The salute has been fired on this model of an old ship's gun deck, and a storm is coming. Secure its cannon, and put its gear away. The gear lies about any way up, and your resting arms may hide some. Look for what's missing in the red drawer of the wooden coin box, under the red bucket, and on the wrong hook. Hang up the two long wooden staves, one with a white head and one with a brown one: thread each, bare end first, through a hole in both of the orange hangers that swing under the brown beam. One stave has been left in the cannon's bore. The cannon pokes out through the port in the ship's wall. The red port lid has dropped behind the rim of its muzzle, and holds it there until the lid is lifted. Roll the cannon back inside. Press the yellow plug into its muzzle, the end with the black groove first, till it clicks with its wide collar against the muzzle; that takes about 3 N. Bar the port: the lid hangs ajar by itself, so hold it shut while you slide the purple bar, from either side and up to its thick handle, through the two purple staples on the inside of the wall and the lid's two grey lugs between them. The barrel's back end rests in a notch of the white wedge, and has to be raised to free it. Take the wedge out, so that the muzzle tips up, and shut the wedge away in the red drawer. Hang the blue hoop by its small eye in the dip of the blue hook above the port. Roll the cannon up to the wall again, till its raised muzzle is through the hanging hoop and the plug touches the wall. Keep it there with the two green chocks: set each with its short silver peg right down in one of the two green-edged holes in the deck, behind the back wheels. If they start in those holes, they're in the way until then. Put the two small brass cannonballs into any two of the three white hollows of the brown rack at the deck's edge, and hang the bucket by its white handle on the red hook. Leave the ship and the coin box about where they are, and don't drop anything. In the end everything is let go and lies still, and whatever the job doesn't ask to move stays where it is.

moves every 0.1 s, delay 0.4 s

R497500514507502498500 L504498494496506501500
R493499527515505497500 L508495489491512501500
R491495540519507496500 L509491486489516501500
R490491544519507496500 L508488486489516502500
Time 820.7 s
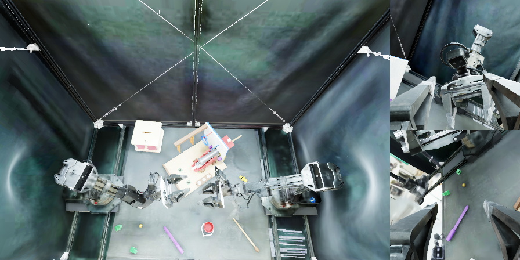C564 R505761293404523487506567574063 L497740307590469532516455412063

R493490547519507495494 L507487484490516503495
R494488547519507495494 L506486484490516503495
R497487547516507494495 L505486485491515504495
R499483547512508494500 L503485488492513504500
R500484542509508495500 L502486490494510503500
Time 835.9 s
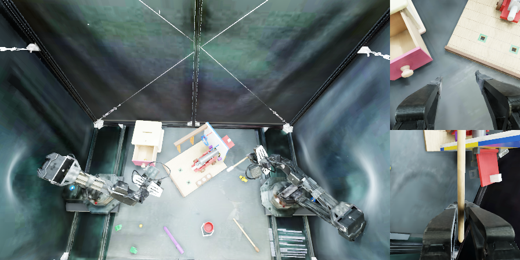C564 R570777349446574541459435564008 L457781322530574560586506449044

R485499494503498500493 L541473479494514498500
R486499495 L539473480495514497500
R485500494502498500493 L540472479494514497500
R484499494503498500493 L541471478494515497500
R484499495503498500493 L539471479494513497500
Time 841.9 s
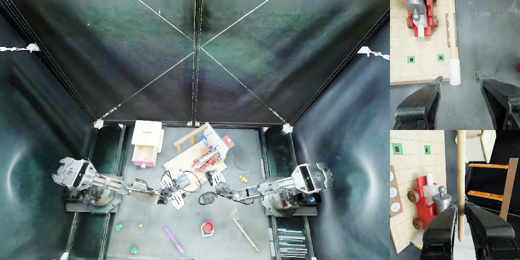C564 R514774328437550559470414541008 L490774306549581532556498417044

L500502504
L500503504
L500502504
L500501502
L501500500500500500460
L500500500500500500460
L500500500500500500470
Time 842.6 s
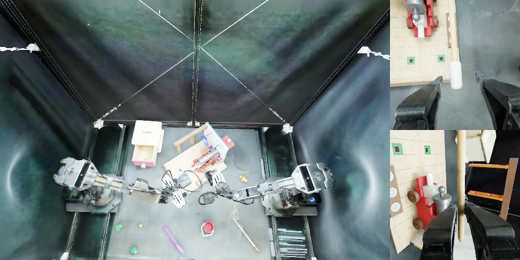C564 R514774328437550559470414541008 L491775308548581532557499418044

L500499500500500500487
L500500500500500500487
L500500499500500500487
hold
hold
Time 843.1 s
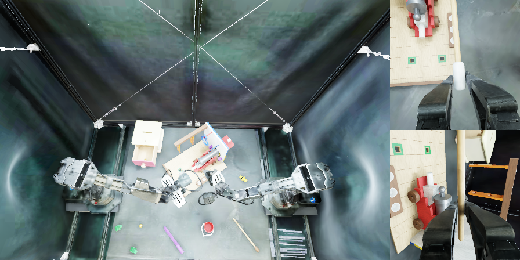C564 R514774328437550559470414541008 L491775308548582532557499418014

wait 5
R500500500500500500533
R500500500500500500533
R500499501500500500524
R500500500500500500506
hold
hold
hold
R507494494501501502500
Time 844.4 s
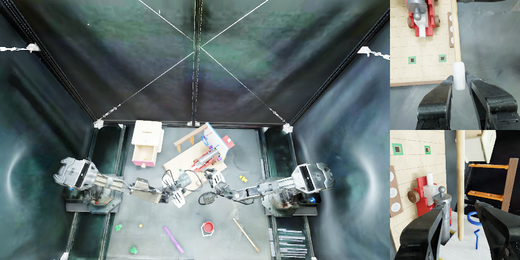C564 R514774328437550559470414541039 L491776308548582532557499418014

R514488487501501504500
R510490491501502506506 L487502506
R504495499501503507506 L473505511
R499501507502503507500 L463506516
R499503508503502504500 L471505515
R497505509503502505506 L471506516
R496506513503504506506 L467507516
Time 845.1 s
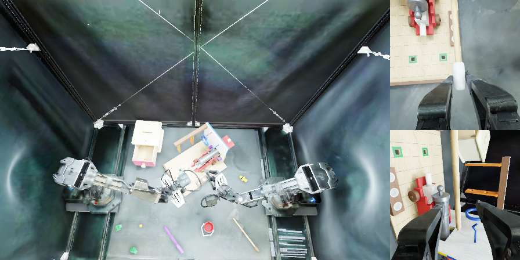C564 R516770325435545561478412541044 L487777309548582532556499417014

R495507516503505508500 L461509518
R497506514503504505500 L470507515
R500505509493507511500 L470508515
R503504506482511519500 L465510516
R503502504476513524500 L460511518
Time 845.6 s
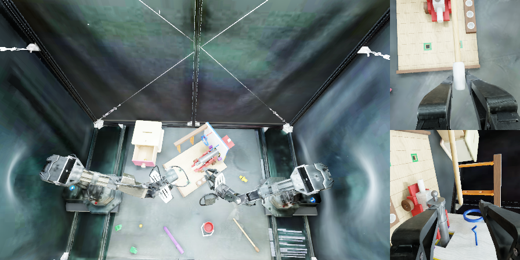C564 R513771328433536564490409540050 L473779314549581532557499418014

R503502505482510518500 L469510514
R503502504482510518500 L469511513
R504501505479512521500 L465512514
R504501505476514525500 L460513517
R504500505482510518500 L469511513
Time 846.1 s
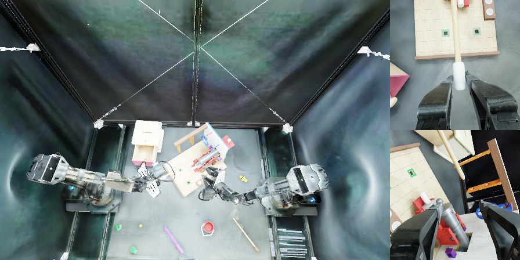C564 R512772329433534566520422560050 L460781320549581532557498418014

R504500505480511520500 L470512513
R504501505476513523500 L469512514
R504499504476513525500 L469513515
R504499505484509517500 L477511511499498502490
R500500511494507512506 L493509509
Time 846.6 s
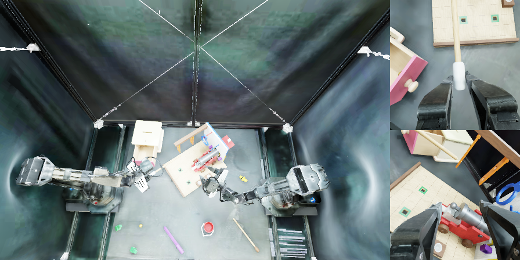C564 R512772329433534566551457575050 L447783325550581532556499417014

R496501515501506510506 L504507509
R495505516503505509500 L508507509
R497503512503503505500 L507504507
R497501510503502504506 L506501504
R496501510503503505506 L504500502
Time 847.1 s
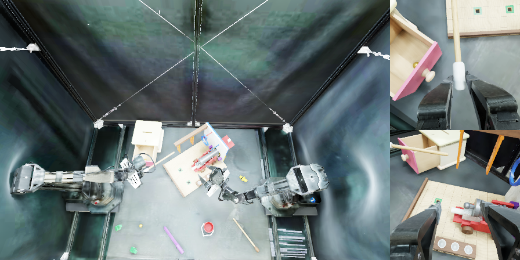C564 R511772331433531567569493572055 L440786331549581533557499418014

R496501511503503506500 L503500501
R496501512503503505500 L503501501
R496501511503503505500 L503500502
R496500511503503505500 L502500501
R498499508502503503500
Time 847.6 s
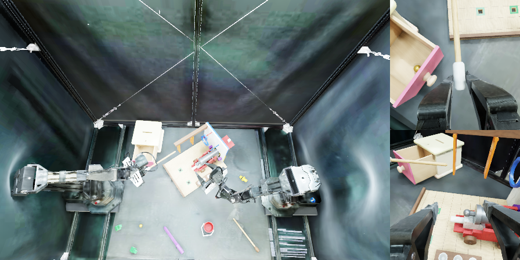C564 R509774334433523570572497569061 L441787332548581533557499418014

R500498506
R500498504
R501499504
R501499504
R502499504
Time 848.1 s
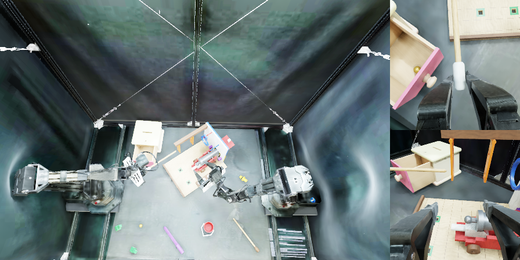C564 R507774336434518573574500567061 L441787332548582533557499418014

R502499504
R501500502
hold
hold
hold
L502502502
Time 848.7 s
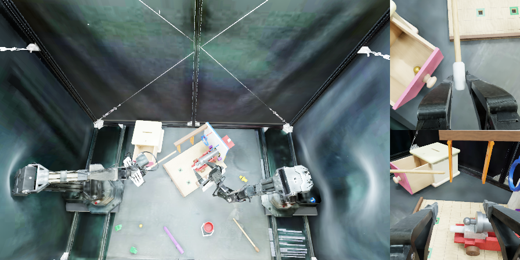C564 R507774337435518573575500566061 L442787332548582533557499418014

L504503503
L506503505500501500490
L504501505
L502500504
L501499502
L501500502
hold
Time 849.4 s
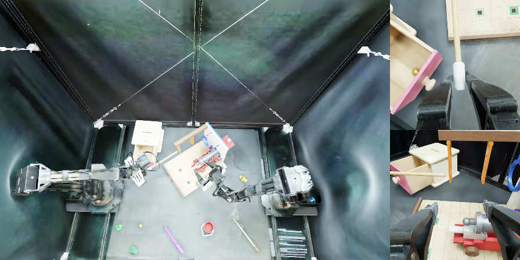C564 R507774337435517574575500566061 L443788333548582532556499417014

L501499502
L500499502
hold
hold
hold
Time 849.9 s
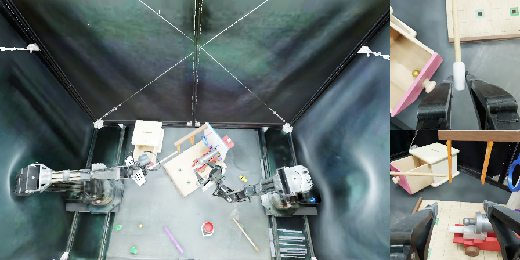C564 R507774337435518574575500566061 L443788333548582532556499417014

hold
R495502514501507501500
R491505529501514501500
R493503526501512501500
R493503529501514501500
R490504532501516501500
R493503525501513501500
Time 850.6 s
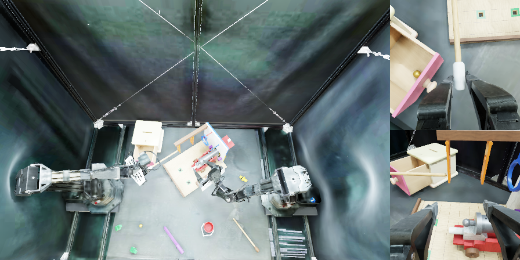C564 R506775341440517578579499561061 L443788334548582532556499417014

R493503529501514502500
R490504533501516502500
R492501526500513502500
R493502527500512501500 L500500501
R490501529501513502500
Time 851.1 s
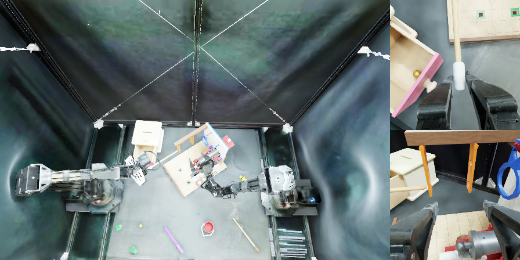C564 R502777352456515589590499544061 L443788334548582532556499417014

R488500529501510502500 L501500501
R488498526500506502500
R488496522 L502499501
R487496519 L504499502
R491495513 L503500502
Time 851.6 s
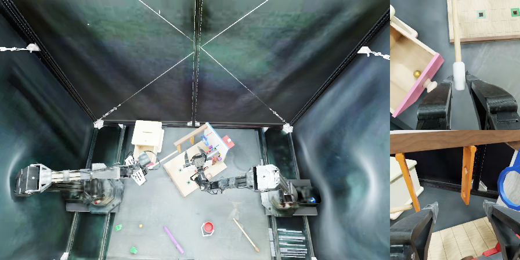C564 R498780365474514596597499526061 L443788334548582532557499417014

R494495507 L503500502
R496494502 L505500503
R497495501 L506499504
R497494501 L507499504
R498495501 L507500505
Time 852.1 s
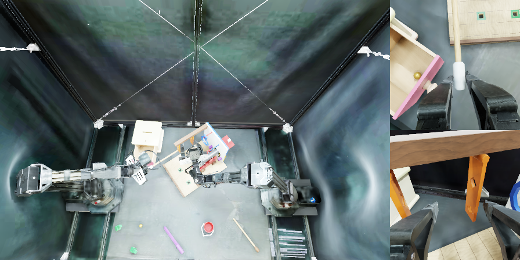C564 R494780371477515596597500524061 L444788334548582532556499417014

R499495501 L508500505500500499490
R499496501 L507499504
R499496500 L507499504
R500496500 L508499505
R500498500 L508499505
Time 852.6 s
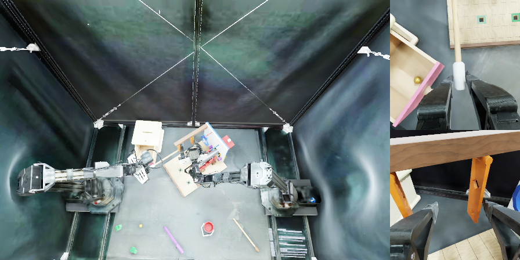C564 R494780372476514596597500524061 L447788336548582532556499417014

R500498500 L505499503
R500498500 L502500500
R500498500
R500498500
R500497500
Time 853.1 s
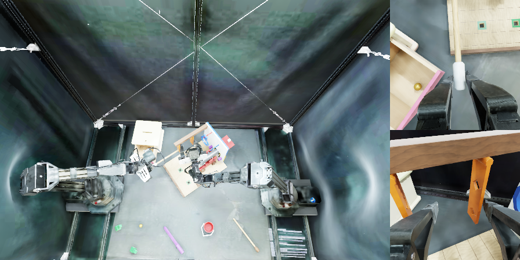C564 R494780372476514596597500524061 L449788338548581532556499417014

R500497500
hold
hold
hold
hold
hold
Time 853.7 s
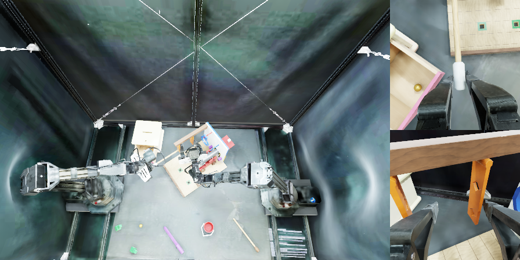C564 R493779372476514596597500524061 L449788338548581532556499417014

hold
L508499506500500500507
L515499511
L514498510
L514497511
L514497512
L514497512
L512498511
L510498510
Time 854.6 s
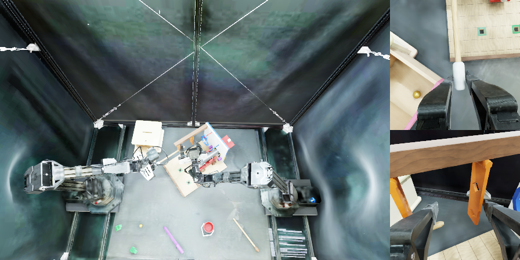C564 R493779372476514596597501524061 L453788340548582532556499417014

L508498509
L508497508
L508498508
L507497507
L503498505
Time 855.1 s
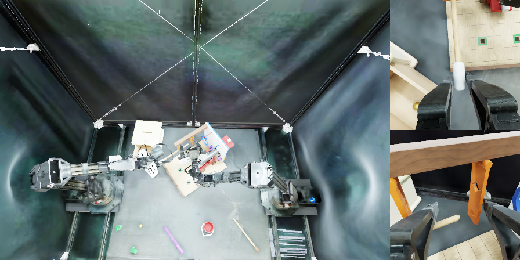C564 R493779372476514596597501524061 L458788343548582531556499417014

L501498502
L500498502
L500497502
L500498502
L500498502
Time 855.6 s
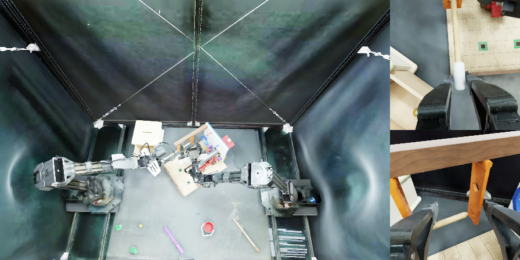C564 R493779372476514596597501524061 L460788345548582532556499417014

L500498501
L500498501
L500498501
hold
L500498501
L501498501
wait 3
L502499502
L504500503
L505500504
L506501504
L506501505
L507502504
L507502505
L507502505
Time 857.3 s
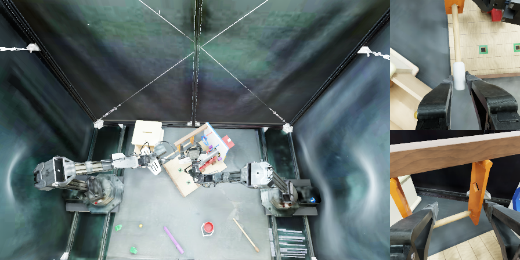C564 R493779372476514596597501524061 L461787346549581532557498418014

L506502504
L506502504
L506503504
L506503505
L505503503
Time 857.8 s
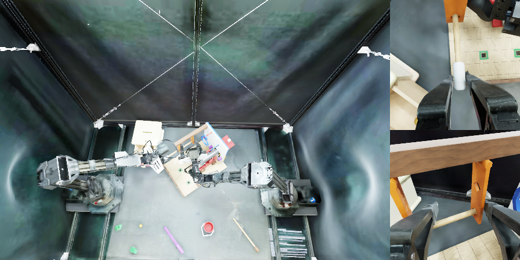C564 R493779372476514596597501524061 L464787348549581532557498418014

L502503501
L501502500
L500502499
L500502499
L500502499
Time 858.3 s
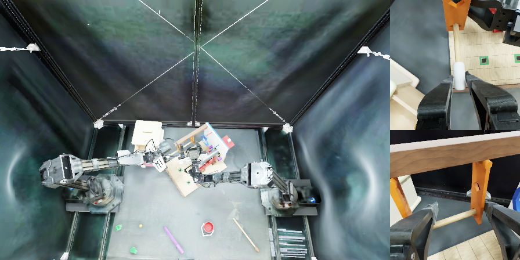C564 R493779372476514596597501524061 L467787350549581532557498418014

L500502499
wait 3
L503501502
L507501505
L510500507
L511499508
L510498508
L510499507
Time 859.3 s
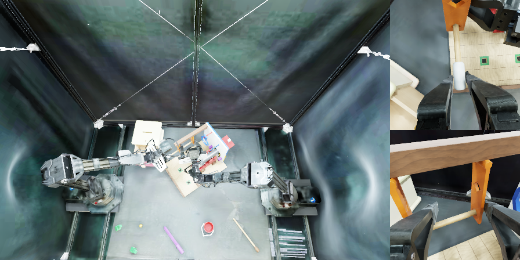C564 R494779372476514596597501524061 L468788350548581532557499418014

L508498506
L507499505
L507498505
L508499505
L505499503
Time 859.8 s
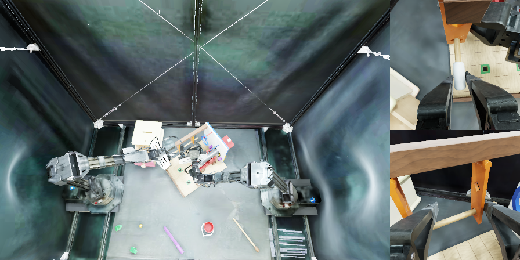C564 R494779372476514596597501524061 L472788353548582532557499418014

L503499502
L502498500
L502498500
L501498500
hold
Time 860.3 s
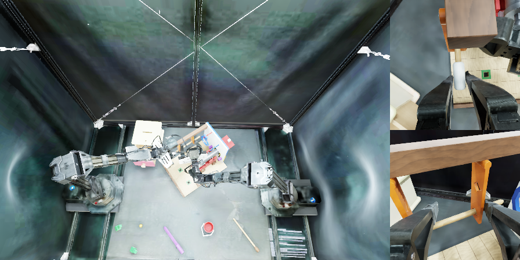C564 R494779372476514596597501524061 L474788355548582532557499418014

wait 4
R507500488 L500499500501501500520
R515499476 L500499500501501500520
R520500466499500500500 L493488495500500501513
R521501460497500499500 L485475490
R514502471497500499500 L487477491
R516505473492502497500 L486486493498497501500
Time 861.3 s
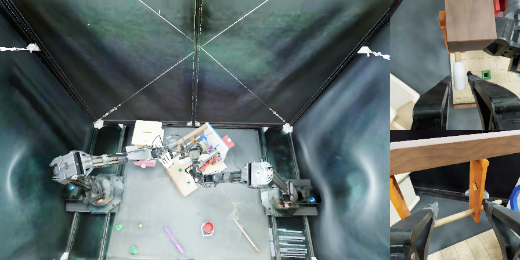C564 R496779370477514596597500524061 L474788355548582532556499417032

R521509470488503495500 L483495495495493503500
R519510471488503494500 L483496496495492503500
R518511465487501494494 L481500498493490505500
R520514464485501493494 L480503500491488506500
R519513466486501493500 L481503502492488505500
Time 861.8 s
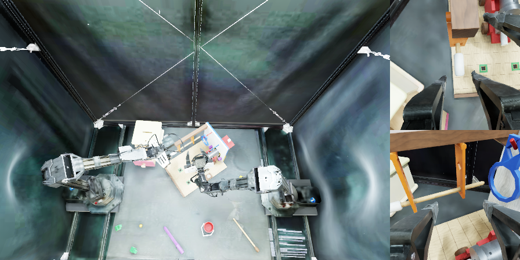C564 R503779359478520595597499523061 L470780353547582532558499419033

R519514465486500493500 L480503504492486504500
R521514463485500492500 L480502504491485505500
R520513465486500493500 L481502503492487505500
R520514463486499493494 L480503503491487505500
R521514462486498493494 L479504503491486505500
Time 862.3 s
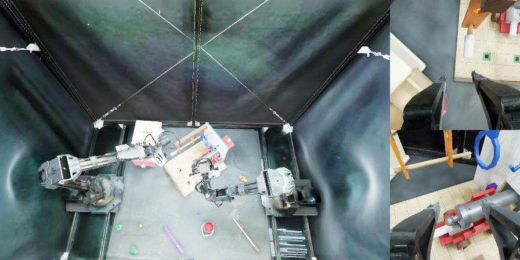C564 R511783344483542589597494522056 L461781352536589529571495429033

R520514463486498493500 L480504503492486505500
R521513463486497493500 L480503503492486505500
R522514462486497493500 L480504503491486506500
R521512463486497494500 L480504503491487506500
R521513461486496493494 L480505503491486506500
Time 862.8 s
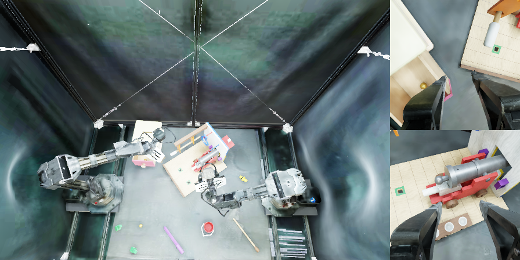C564 R519786330486561578596490525050 L453782352524594523583492445033

R523512461486496493494 L479506502490486506500
R522512462487496493500 L481505502491486506500
R523511462486495493500 L479505502491486506500
R524510461486495493500 L479505501491486506500
R523510463487495494500 L480506501491487506500
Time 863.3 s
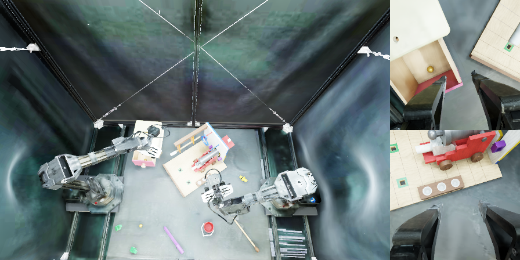C564 R527789316488575565594488531047 L447782353515598515591492460033

R523511462487495494494 L480506501490486506500
R524512461486495493494 L478506501490485507500
R522511467488495494500 L480505501491486506500
R521511469489495494500 L487504500494491504500
R521512470489495495500 L494503500497496502500
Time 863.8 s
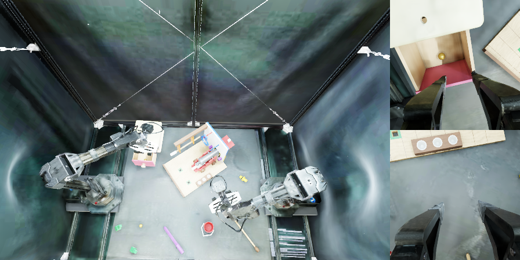C564 R536791302490587548591489540044 L439783353506600505598495479033

R521513468489495494500 L497502499498498502500
R521513467489495494500 L497502500
R525516465488495494493 L497503499
R526518463487495494493 L497503500
R526518464487495494500 L497502500
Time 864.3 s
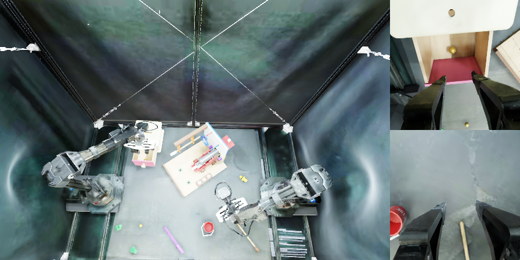C564 R544793288492595530587492549039 L434784354501600497600499491033

R521514473490497495500 L498501500
R519512478492498496500
R518511480493498496500
R517511480493498496500
R516510483494498496500
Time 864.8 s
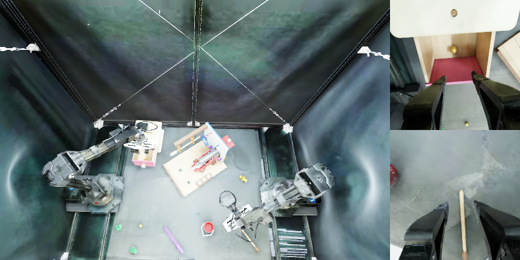C564 R553798275496599513583496555033 L433784354500600496600500493033

R514509485495498496500
R512508488496498497500
R511508489497498497500
R510508490497499497500
R510508490497499497500
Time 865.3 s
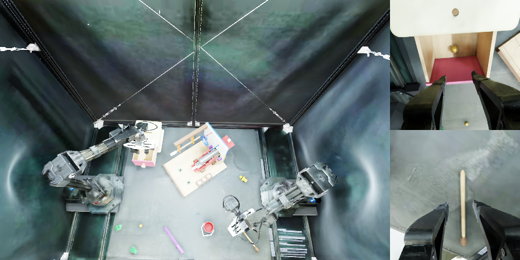C564 R558799268498600503582500557033 L433785354500600496600500493033

R510508490497499497500
R509507492498499497500
R508507494499499497500
R506506496
R506506496
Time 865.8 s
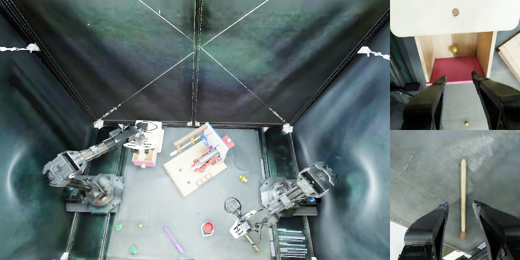C564 R560800265498600499582502558033 L433785354500600496600500493033

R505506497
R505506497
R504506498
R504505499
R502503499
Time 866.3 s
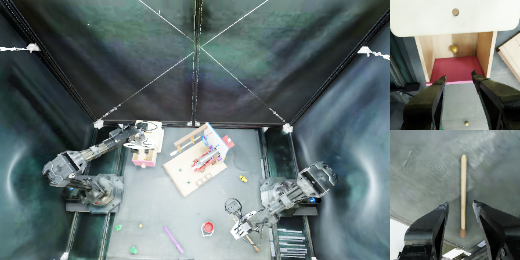C564 R561801264499600498581502558033 L433785354500600496600500493033

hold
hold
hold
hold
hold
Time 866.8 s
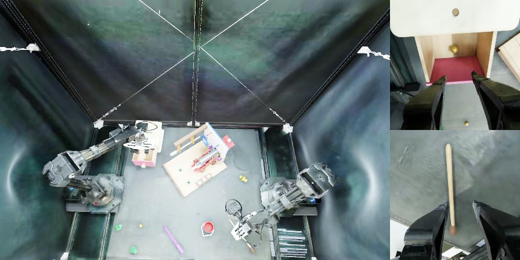C564 R562802264501600498581501559033 L433785354500600496600500493033

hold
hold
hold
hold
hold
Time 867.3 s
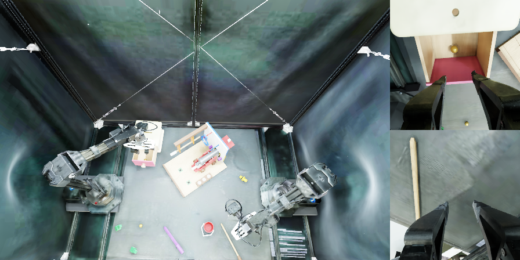C564 R562802264501600498581501559033 L433785354500600496600500493033

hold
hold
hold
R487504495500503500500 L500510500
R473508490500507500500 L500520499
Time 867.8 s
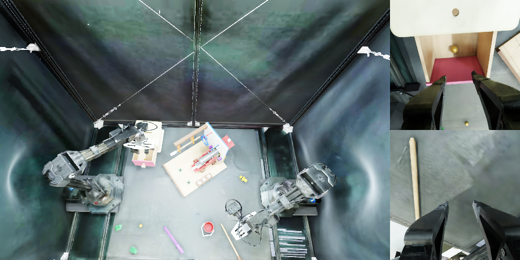C564 R562802264501600498581500559033 L433785354500600496600500493033

R468508488500508500500 L498524499
R464508489500510501500 L496529497
R460508488500511501500 L496533497
R464508489500510501500 L496532496
R476503494499506501500 L496535496
R488500499499504501500 L495540496
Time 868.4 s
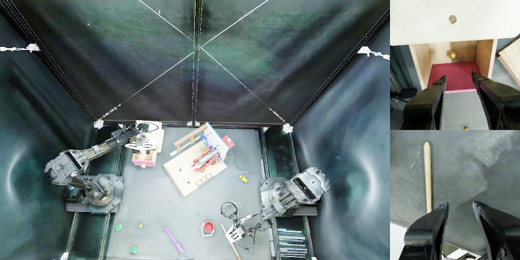C564 R554805260502600499584499553033 L434791355501600497600499493033

R493498501499503501500 L495538496
R495498502 L495534495
R495508501 L495521495
R495519501 L495511494
R497521501 L496505495
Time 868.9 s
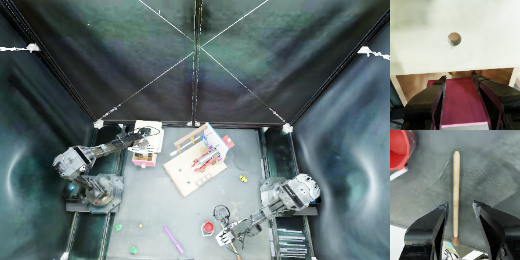C564 R546808257502600498588499547033 L435805355501600497600499493033

R500518502 L495504494
R501511503 L495504494
R501505504 L495503495
R501502503 L497502495
R502501503 L498501497
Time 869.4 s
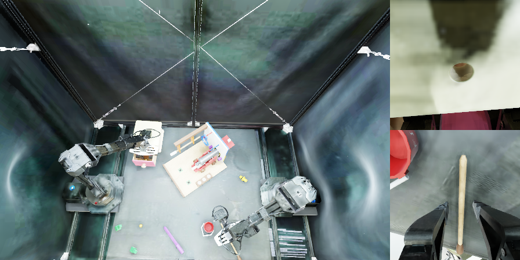C564 R544814256501600498588500547033 L435809355501600497600499493033

R501501504 L499500498500501500467
R502501503 L499501499500501500467
R502502503 L500500500500501500480
R501501503 L501500500500500500485
R501501503 L501500500500500500485
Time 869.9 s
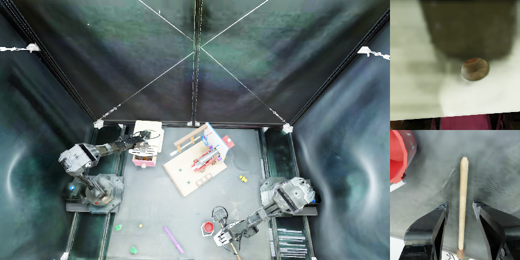C564 R544814256501600498588500547033 L433810354500600496600500493027

R501501503 L501500500500500500485
R501501503501500500467 L500486501
R501501503501500500467 L500472501
R500488504501501500480 L502460502
R500472505501502501493 L504455504
R498467511501508503493 L505454504
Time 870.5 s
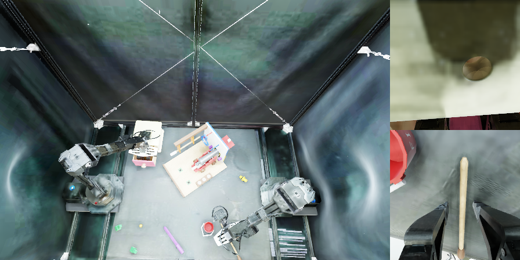C564 R545814256501600498589500546020 L433810353499600495600500493016

R495468513500512505493 L505454504
R494475519500517506493 L509455502
R496478524501519507493 L512456499502501499490
R496481526502520507493 L523464495503503498490
R496482525502520507493 L531473492504504498490
